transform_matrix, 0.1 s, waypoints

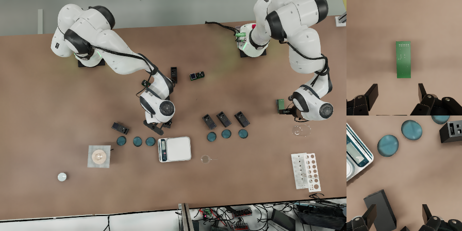R 447 -111 112, 3 -17 -99, -60 -79 11, 78. L 453 648 117, -10 -1 -99, 1 100 -1, 68. Camera 584 -39 1525, -11 1 -99, 7 100 0
right matrix: 0.798 -0.602 0.033 0.447 -0.590 -0.790 -0.166 -0.111 0.126 0.113 -0.986 0.112; gripper: 0.078
left matrix: -0.995 0.005 -0.100 0.453 0.006 1.000 -0.007 0.648 0.100 -0.008 -0.995 0.117; gripper: 0.068

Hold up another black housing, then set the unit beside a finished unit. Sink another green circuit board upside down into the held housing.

right matrix: 0.878 -0.478 0.024 0.443 -0.474 -0.876 -0.090 -0.087 0.064 0.068 -0.996 0.107
left matrix: -0.993 0.025 -0.117 0.453 0.025 1.000 -0.002 0.652 0.117 -0.005 -0.993 0.116
